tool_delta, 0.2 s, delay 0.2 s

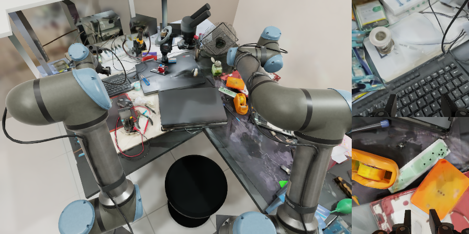R 400 852 834, -6 99 10, -37 -12 92, 26. L -392 853 864, 1 87 50, 100 0 -1, 59. Camera 965, 1 83 56, 100 -2 0

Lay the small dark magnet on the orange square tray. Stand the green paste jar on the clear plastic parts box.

R580487500510496526501 L474596483489501519501
